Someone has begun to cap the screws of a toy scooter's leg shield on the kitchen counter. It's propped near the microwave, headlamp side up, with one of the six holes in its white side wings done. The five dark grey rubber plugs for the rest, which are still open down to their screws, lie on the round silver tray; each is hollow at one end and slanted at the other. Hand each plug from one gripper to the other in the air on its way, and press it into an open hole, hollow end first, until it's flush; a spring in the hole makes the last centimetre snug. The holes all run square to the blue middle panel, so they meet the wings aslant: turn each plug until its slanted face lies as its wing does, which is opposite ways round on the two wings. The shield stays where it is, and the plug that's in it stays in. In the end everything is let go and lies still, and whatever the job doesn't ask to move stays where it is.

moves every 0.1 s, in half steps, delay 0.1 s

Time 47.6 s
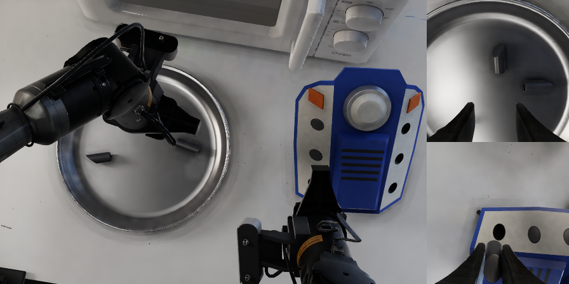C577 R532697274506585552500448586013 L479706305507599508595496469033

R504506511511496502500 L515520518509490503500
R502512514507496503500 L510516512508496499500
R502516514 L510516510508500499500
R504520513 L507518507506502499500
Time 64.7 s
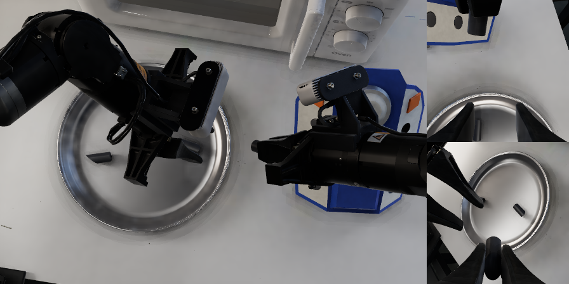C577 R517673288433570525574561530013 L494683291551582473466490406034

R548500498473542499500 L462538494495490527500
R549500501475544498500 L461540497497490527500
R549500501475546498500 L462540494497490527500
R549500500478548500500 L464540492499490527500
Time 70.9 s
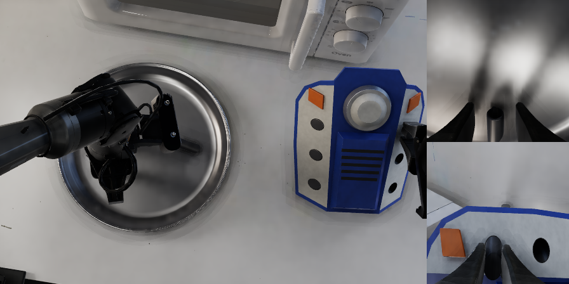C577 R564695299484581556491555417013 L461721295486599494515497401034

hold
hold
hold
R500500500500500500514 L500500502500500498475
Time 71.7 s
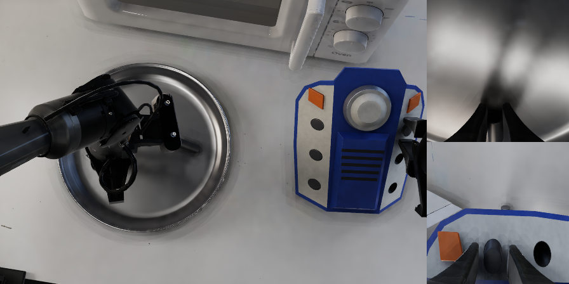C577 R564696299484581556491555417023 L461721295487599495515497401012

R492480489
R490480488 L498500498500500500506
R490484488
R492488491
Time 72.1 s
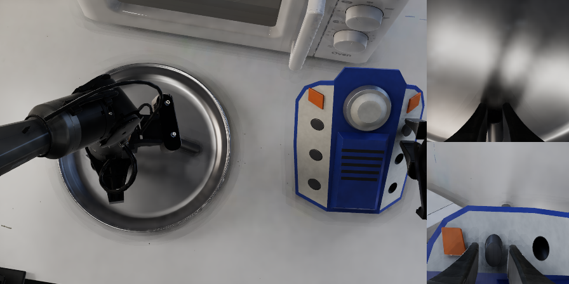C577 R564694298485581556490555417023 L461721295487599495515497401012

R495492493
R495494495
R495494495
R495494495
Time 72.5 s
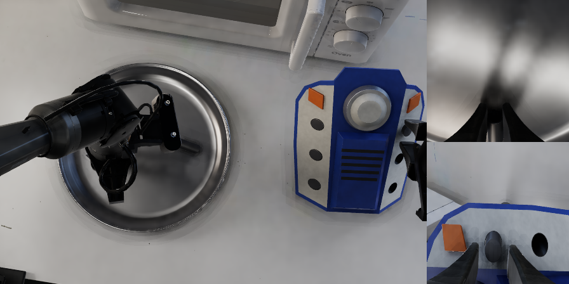C577 R563693298484581556490555417023 L461721295487599495515497401012

R495494497
R497498496
hold
hold
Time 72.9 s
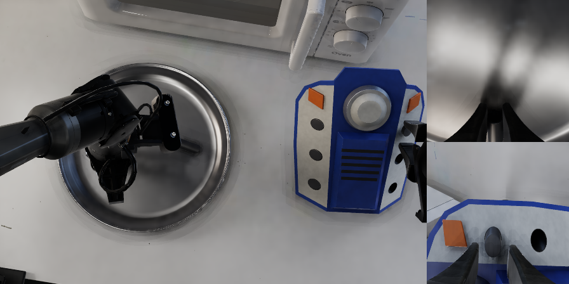C577 R563693297484581556490555417023 L461721295487599495515497401012

hold
hold
R501506504500500500476 L500496500
R501510508500502500476 L500492500
R502516510502502498489 L500488500
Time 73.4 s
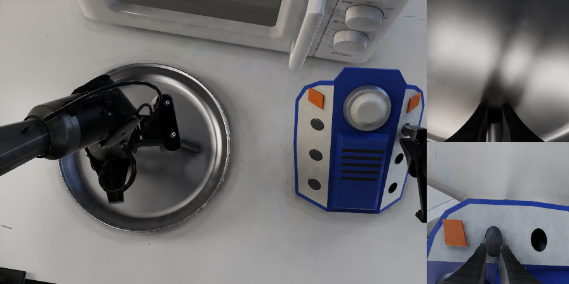C577 R563693297484581556491555417005 L461721295487599495515497401012

R504516509 L500488502
R504518509 L502482502
R506520509 L503476504
R503518508 L505476503
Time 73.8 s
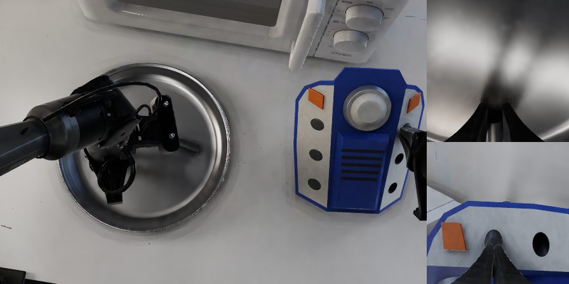C577 R563694298485581557491556418000 L460721295486599495515497401012

R501522508 L507474505
R501522508 L509472506
R501520506 L510472508
R499520506 L512470508
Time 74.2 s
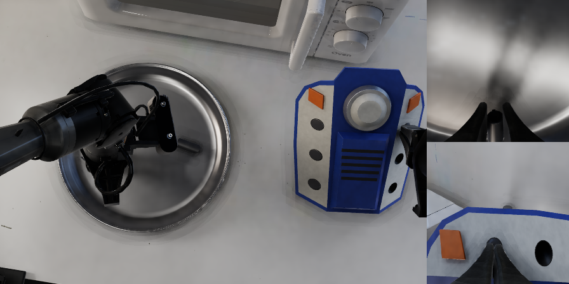C577 R563696300485580558490557418000 L460719294485599494515497401012

R499522506 L512470510
R499520506 L512472510
R499522506 L514470510
R500500500500500500500 L500500500500500500500
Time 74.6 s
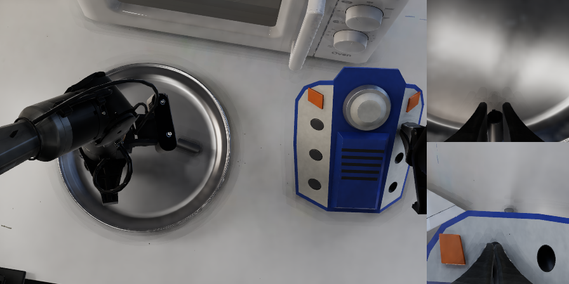C577 R564696301485580559491558419000 L459717294485599495515497401012

R500500500 L500500500
hold
L507496505
L507496507
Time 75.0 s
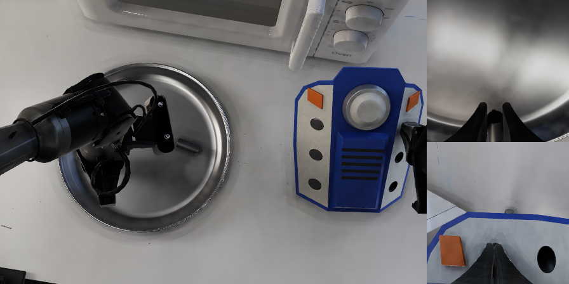C577 R564696301486580559490558419000 L458717293484598494515496401012

L509496506
R501488494500500500530 L517470505501488494500
R502474486502500502530 L527444501501476492500
R496464478502496502521 L536442496500462488500
R492460477504494501500 L539454491498454486500
R482462479504490499500 L540470487494450487500
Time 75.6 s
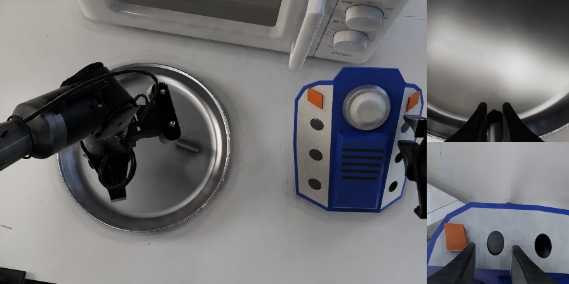C577 R562692298483579559492558419029 L463711294490599492529495405012

R475464482506486499500 L542476486494448487500
R469470485506484501500 L545476488492448487500
R463472488508484501500 L547478488492448487500
R462476491508482501500 L547478488490448488500
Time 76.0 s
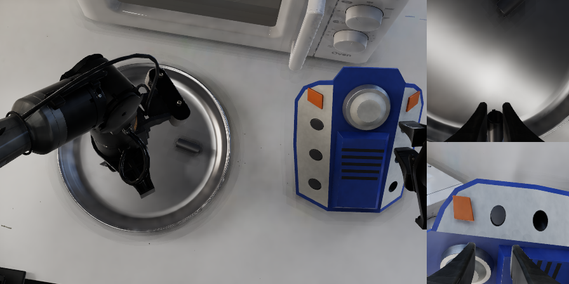C577 R558687295479578559498561420029 L470708292500599488554490416012

R460478491508482501500 L547480488488448488500
R460480491508482501500 L547480490486450488500
R459480489508482501500 L547480490486450488500
R461480489508484501500 L547480490484450491500
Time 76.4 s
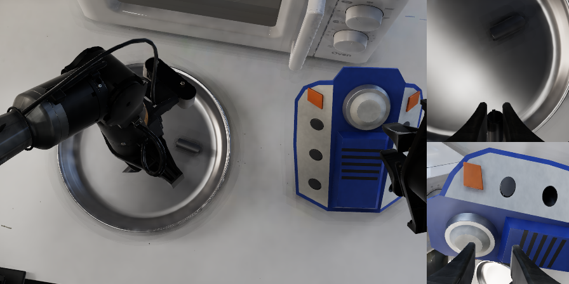C577 R552684293473575560506564423029 L478705291511598484573481435012

R461482489509484503500 L547478490484448491500
R461482489509484503500 L549476491482450491500
R462482491509482503500 L549476491480450491500
R461482489511482502500 L549474491480452489500
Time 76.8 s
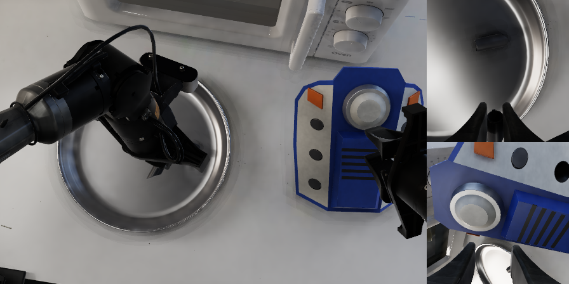C577 R547681292468573561512566426029 L484703290520596481586474456012

R461482489511482502500 L549474491478452490500
R461482489511482502500 L550472493476452490500
R461482489509484503500 L550470495476452490500
R463482486509484503500 L548468496474452492500
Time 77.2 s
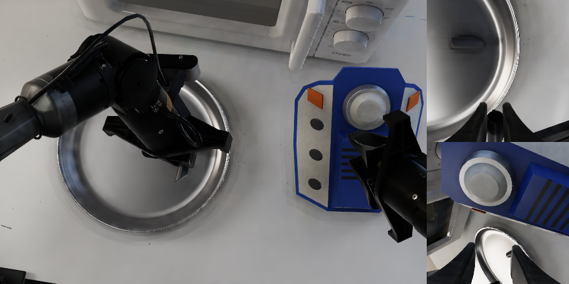C577 R541678289461569560519570432029 L493698290532592478593465486012

R463482486511484502500 L546466496474454492500
R463482484511482502500 L546464496472454491500
R463480484511482502500 L546464496472454491500
R465480484511484502500 L546462498470456491500
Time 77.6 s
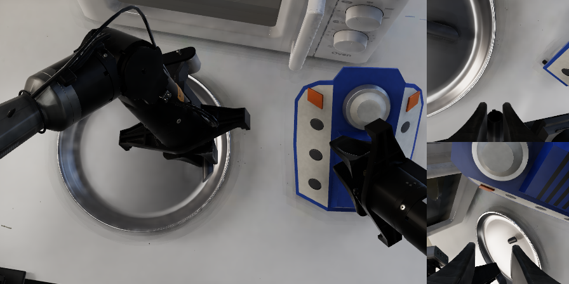C577 R535676287454566560524574437029 L501694289542587475591460514012

R465480484511484504500 L547460500470456491500
R467482484511484504500 L547458500468458491500
R466482482511482504500 L545456500466458492500
R466480482511482502500 L545456500466458492500
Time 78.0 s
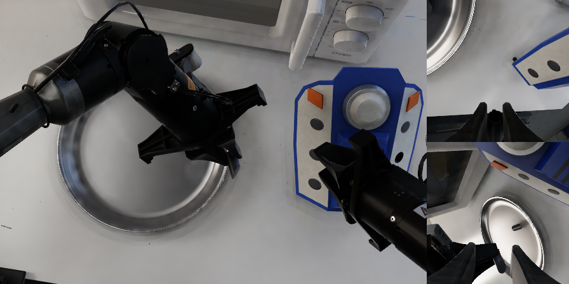C577 R530673284449562559529577443029 L508688290552581474582461541012

R466480480511484502500 L543454501464460492500
R468482481509484505500 L541454503464462492500
R473484483509486505500 L537458504468466491500
R477486486507488503500 L529464501472474493500
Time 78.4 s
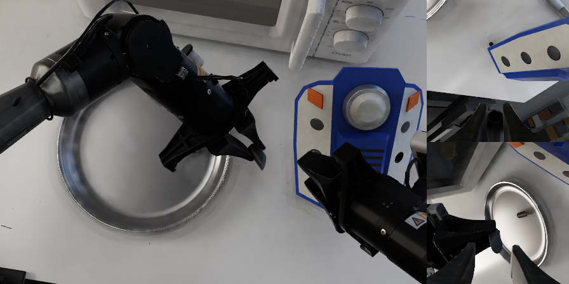C577 R526670281443559557532580450029 L514682291561574472569467564012

R479494496507492503500 L518476501483484495500
R483502505 L510484500489492498500
R486506511 L504490501496498499500
R489510516 L504492499
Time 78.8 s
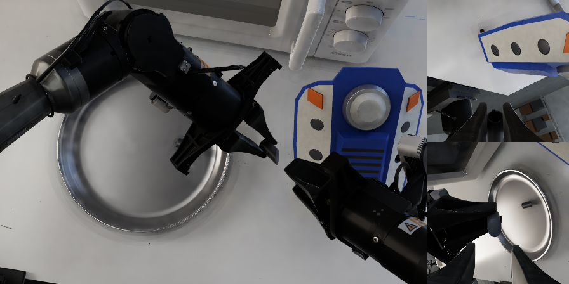C577 R522669280439557556534582454029 L516679291564572472564470571012

R491512518 L502494500
R491514518 L502494500
R493512517 L502494500
R498508514 L502496500
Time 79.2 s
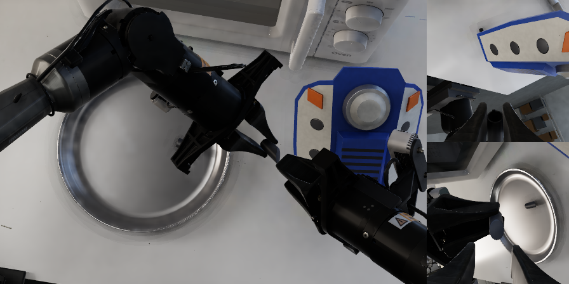C577 R520671281439556555534582454029 L517679291564571472564470570012

R502506510
R501504508
R503504508
R503504508
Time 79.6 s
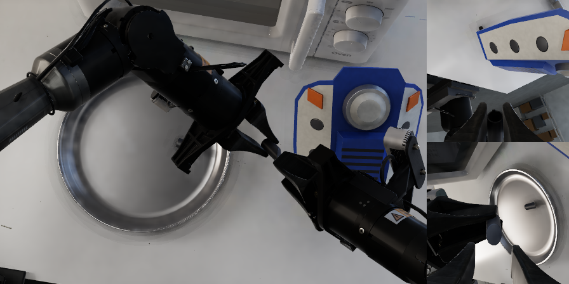C577 R520672282439557555534582453029 L517679291564571471564471571012

R503502506
hold
hold
hold
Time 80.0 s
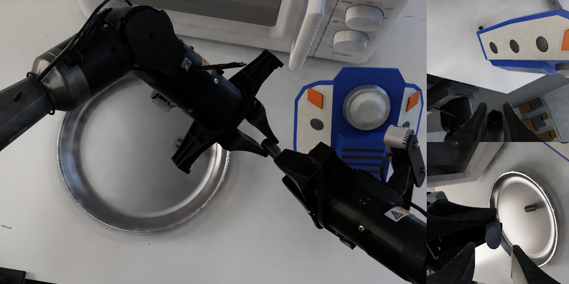C577 R520672283440557556533582453029 L517679291564571471564471571012

hold
R500506510505496495500
R502510520509490492500
R502510520511490492500
R497506519507492495500
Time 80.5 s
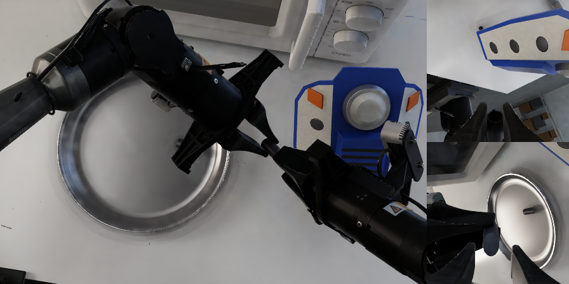C577 R520674285440557556538582457029 L517679291564571471564471571012

R492504514504496497500
R488504512
R488500514
R487500517
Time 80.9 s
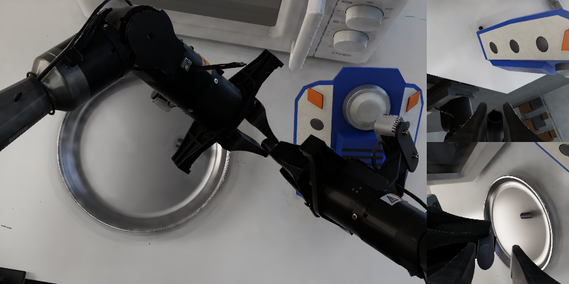C577 R519676286439558555539582457029 L517679291564571471564471571012

R489498516
R492496512
R495492507
R497490505
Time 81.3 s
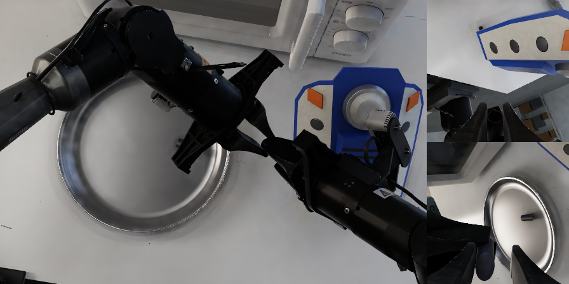C577 R518677288440558555539582457029 L517679291564571471564471571012

R497490505
R497490505
R496492503
R498496502
